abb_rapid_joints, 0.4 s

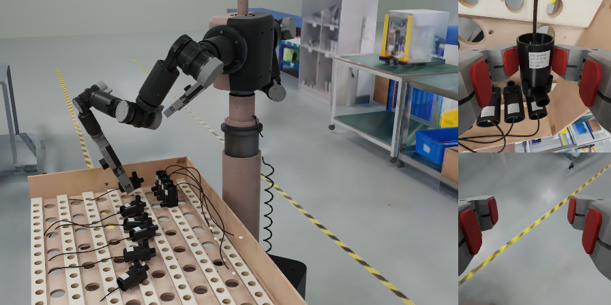R joints -103 88 -120 132 -26 -74 -158, 536 -405 193, 76 1 -65, 2 -100 1, 106. L joints -123 -84 123 -66 -48 86 -77, 395 230 58, -12 -42 -90, 76 -62 19, 40. Torso joints 78. Base. Camera -718 1821 896, 37 -86 -34, -92 -39 0
T_ROB_R: MoveAbsJ [-103.3,87.7,-120.4,131.5,-26.1,-73.9,-157.8], vmax, fine, tool0;
T_ROB_R: g_MoveTo 105.9;
T_ROB_L: MoveAbsJ [-122.8,-83.9,123.4,-65.9,-47.7,86.4,-76.9], vmax, fine, tool0;
T_ROB_L: g_MoveTo 40.4;
Set_torso [78.4];
Set_base [0.0,0.0,0.0];

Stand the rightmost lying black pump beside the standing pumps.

T_ROB_R: g_MoveTo 106.0;
T_ROB_L: MoveAbsJ [-115.0,-78.4,120.8,-83.2,-48.1,87.5,-76.4], vmax, fine, tool0;
T_ROB_L: g_MoveTo 39.8;
Set_base [0.1,-0.1,-0.2];
